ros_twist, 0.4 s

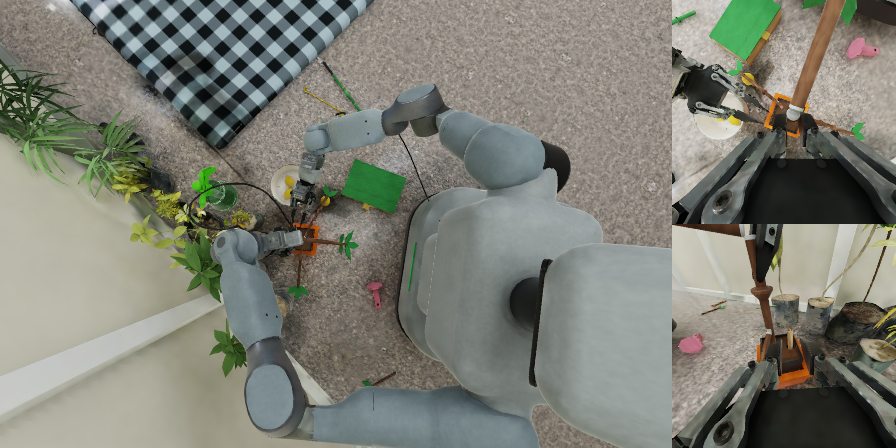R 442 -88 158, 14 93 -35, 99 -15 0, 27. L 415 -35 234, -38 -15 -91, -37 93 0, 14. Camera 286 -44 1251, 2 -6 -100, -99 -15 -1

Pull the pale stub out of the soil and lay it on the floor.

right_twist: {linear: {x: 0.002, y: 0.012, z: -0.001}, angular: {x: 0.00, y: 0.00, z: 0.00}}
right_gripper: {position: 0.026}
left_twist: {linear: {x: -0.001, y: 0.000, z: 0.000}, angular: {x: 0.00, y: 0.00, z: 0.00}}
left_gripper: {position: 0.000}
